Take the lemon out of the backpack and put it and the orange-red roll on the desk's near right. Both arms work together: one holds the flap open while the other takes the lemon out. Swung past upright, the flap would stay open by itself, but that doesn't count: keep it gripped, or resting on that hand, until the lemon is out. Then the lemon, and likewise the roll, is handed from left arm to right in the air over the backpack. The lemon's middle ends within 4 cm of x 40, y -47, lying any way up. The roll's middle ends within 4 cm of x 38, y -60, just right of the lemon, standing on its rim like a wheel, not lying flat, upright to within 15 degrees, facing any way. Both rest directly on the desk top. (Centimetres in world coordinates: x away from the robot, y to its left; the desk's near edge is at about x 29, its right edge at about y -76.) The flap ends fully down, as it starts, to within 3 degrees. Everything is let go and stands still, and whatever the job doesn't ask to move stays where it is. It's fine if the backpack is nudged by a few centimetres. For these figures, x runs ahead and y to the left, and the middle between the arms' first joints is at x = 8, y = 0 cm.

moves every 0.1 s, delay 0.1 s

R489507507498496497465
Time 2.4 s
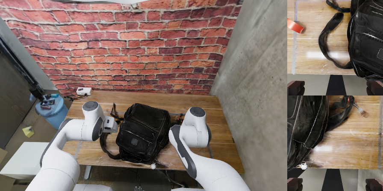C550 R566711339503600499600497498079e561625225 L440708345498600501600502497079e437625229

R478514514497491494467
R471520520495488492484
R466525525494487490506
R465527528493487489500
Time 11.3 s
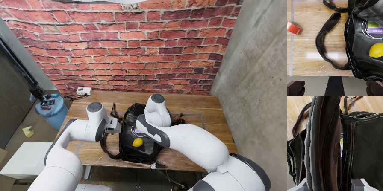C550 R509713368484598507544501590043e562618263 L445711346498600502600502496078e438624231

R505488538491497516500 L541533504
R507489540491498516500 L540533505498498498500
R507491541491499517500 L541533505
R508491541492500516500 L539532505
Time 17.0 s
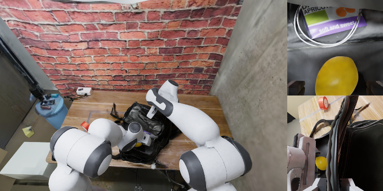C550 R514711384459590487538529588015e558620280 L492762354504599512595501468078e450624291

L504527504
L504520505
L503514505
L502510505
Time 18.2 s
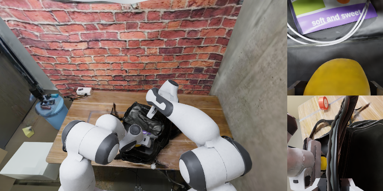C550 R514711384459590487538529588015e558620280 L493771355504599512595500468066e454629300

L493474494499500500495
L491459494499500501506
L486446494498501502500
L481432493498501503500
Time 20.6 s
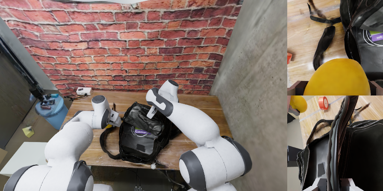C550 R514711384459590487538529588015e558620280 L441724369500600502596500471065e440617263

L484491496498503500500
L487492495497503500500
L489493495497503500500
L489493495497503500500
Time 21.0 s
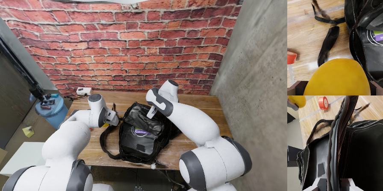C550 R514711384459590487538529588015e558620280 L437723370500600502596501471065e439617263

L489494495497504500500
L490495495497504500500
L493495495497503499500
L496496494498503499500
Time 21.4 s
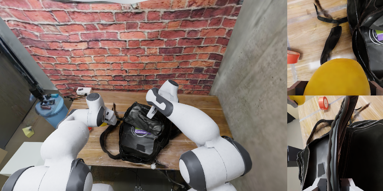C550 R514711384459590487538529588015e558620280 L434722371500600502596501471065e439617263

L498496494498503499500
L499496493498503499500
L499496493498503499500
L499496493498503499500
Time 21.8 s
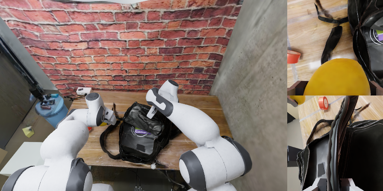C550 R514711384459590487538529588015e558620280 L433722371500600502596501471065e439617263

L499496494498503499500
L501496495
L502497496
L503497497
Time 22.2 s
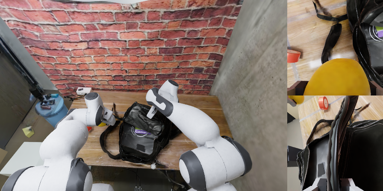C550 R514711384459590487538529588015e558620280 L432721370500600499595500468065e439617263

L503498498
L502500498
L501501499
L500502499
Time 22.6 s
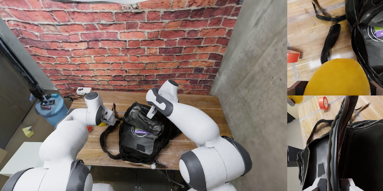C550 R514711384459590487538529588015e558620280 L433720370500600500595500468065e439617262

L500502499
L500502499
L500502499
hold
hold
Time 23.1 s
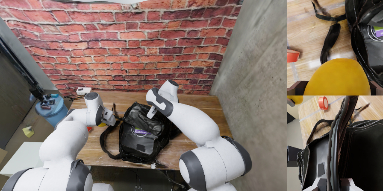C550 R514711384459590487538529588015e558620280 L433721369501600499595499468065e439617262

hold
hold
R494499489506500494530
R488497478512500489530
R483494469517501484518
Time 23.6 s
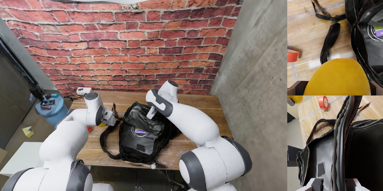C550 R513712383461591488538527589036e558620279 L433721369501600499595499468065e439617262

R479487463520502482500
R479484460522504482500
R481485460523505483500
R484489462524506483500
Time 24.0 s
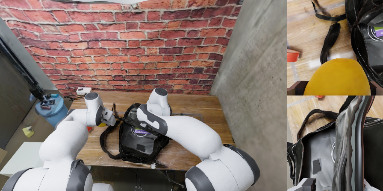C550 R507713373479598503540506591045e559618269 L433721369501600499595499468065e439617262

R485493464524506484500
R486496467523506485500
R487497471523507486500
R489500475524506489500
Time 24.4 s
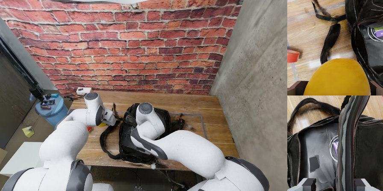C550 R500714361498597523541480589045e561617259 L433721369501600500595499468065e439617262

R489501477525505492500
R489503480525504495500
R490503481525503497500
R491504484524502498500 L508500498495499500500
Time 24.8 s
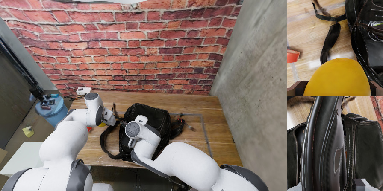C550 R496719352509590542540458582045e559618253 L433721369501600500595499468065e439617262

R491505487524502499500 L516500495489498500500
R490505489523501499500 L524500493484498499500
R489506490522501500500 L528498496481496499500
R488509492521499501500 L530498499479496499500
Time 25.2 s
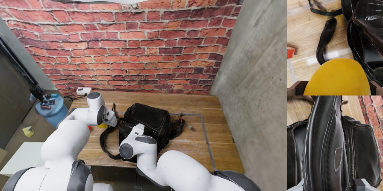C550 R493725345514580559537441572045e555618249 L437721366501600491595496468065e439617263

R488511493520497502500 L530499500478495499500
R487516495519495502500 L529500501478495499500
R486520496518495503500 L529501502478495500500
R485524498517494504500 L529500501478496500500
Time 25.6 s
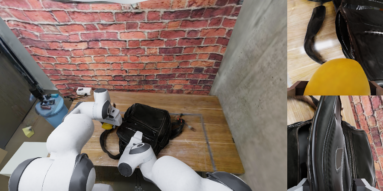C550 R491731340512568573532428562045e550619249 L445720363503596473595489471065e440618269

R484528500516493505500 L529500501478496500500
R485530502513492507500 L529499501478496500500
R485532504510492509500 L528499501478495501500
R486532505507492510500 L528499501477495501500
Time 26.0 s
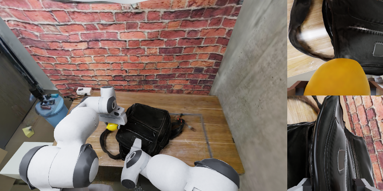C550 R489740336504556582527420553045e547619258 L453720361506589455595482476065e440619278

R486531506506493510500 L528499501477496501500
R487527505504496509500 L529499501477496501500
R487523503503498508500 L529499501478496501500
R484515497502500507500 L529499501478496502500
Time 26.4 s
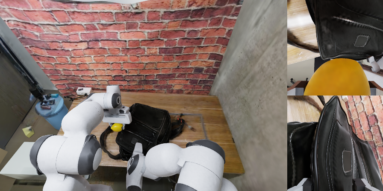C550 R489750335497553585526419552045e545621273 L461720359508579439596476483065e441622287

R482509491502500507500 L528499501478497502500
R478501485503499507500 L528498501477497502500
R477497480504499507500 L528498501477497502500
R480479486506499506532 L527499501477497502500
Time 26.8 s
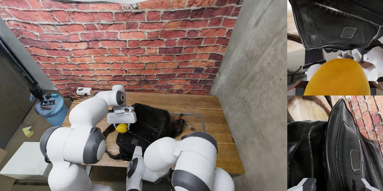C550 R488755330495554584526420554045e544623280 L469720356511565425595472490065e442625297

R485463493508499505532 L526499501478497503500
R488461501508499505519 L519499503483498503500
R491450505510498504500 L519499503483499503500
R494443507511496503500 L521497502482499503500
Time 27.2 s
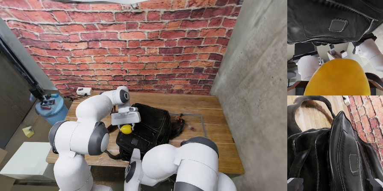C550 R486751327494553585527419552078e544621273 L476720355514551415595470497065e443630305

R494450506510497503500 L517497502485499503500
R498446509511496503500 L518498502484499503500
R503445512511495503500 L518498502484499503500
R504447514510496503500 L517498502484499504500
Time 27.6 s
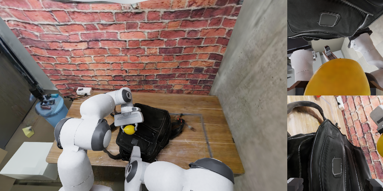C550 R486741328492547588524416548078e546619254 L481719354516540410595468503065e444633310

R508446518510495503500 L518499502484500504500
R509448519510495503500 L518499501484500503500
R509451519510494503500 L518499501484500503500
R505461513508495503500 L513499503487501504500
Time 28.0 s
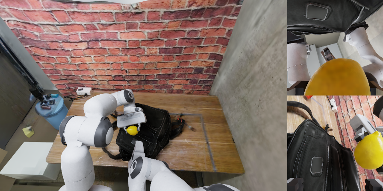C550 R490729334490542590523413543078e550621239 L487719352518528406594468508065e445637315

R502466510507495503500 L510499503489501504500
R500470508506495502500 L509498504490501504500
R500471509506495502500 L509497503490501504500
R499473508506495502500 L508497503491501504500
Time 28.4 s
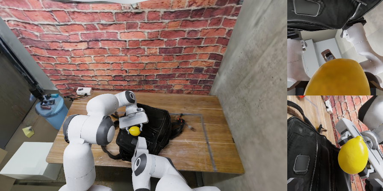C550 R494723337489537592522411539078e553623232 L490719352519521404594469512065e446640318

R498475507505495503500 L507498503491501504500
R497477506504495503500 L506499503492502504500
R497479505504496503500e502506484 L505499503492502504500
R496479505504496503500e501507484 L505499503493502504500
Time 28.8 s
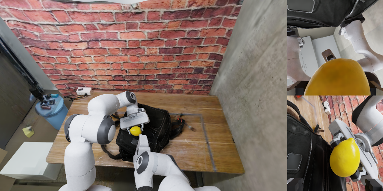C550 R496719339487535593520409537078e554624229 L491719351519516403594469514065e446641319

R497479505504496504500 L505499503493502504500
R498480506504497504500 L505498503493502504500
R498483506503498504500 L503498503494502504500
R497485505503498504500 L502499503495502504500
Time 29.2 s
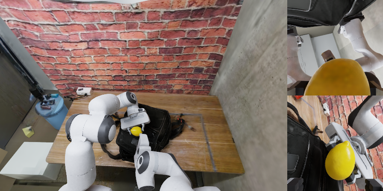C550 R496717340486534593519409536078e554624227 L493719351520513403594469515065e446642320

R496487504502498504500 L501499503496502504500
R495487504502498504500 L501498504496502504500
R495487504502498504500 L501499504496502503500
R495488504502499503500 L501500503497501502500
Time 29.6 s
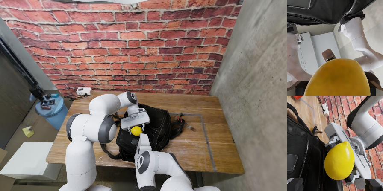C550 R496716340485533593519409536078e554625226 L493718352518511402595471515065e446643321

R495491503 L501501502
R496494502
R497498501
R498501500
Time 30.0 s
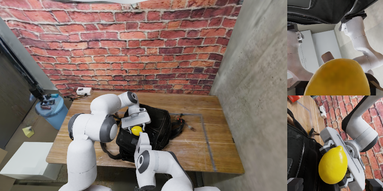C550 R496713341483531594521408534078e554625224 L493719352517509402595473514065e447645323

R499502500
R499502500
R499502500
R499502500
R499502500 L499499498
R499502500 L499499498
L499499498
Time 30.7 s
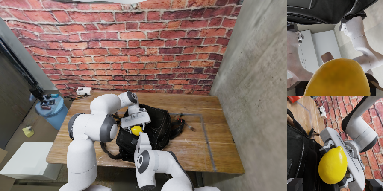C550 R495713341483531594521408534078e554626224 L493719353518509402595473515065e447645323

L499499498
L499499498
L499499498
L500500498
L500500498
L500501498
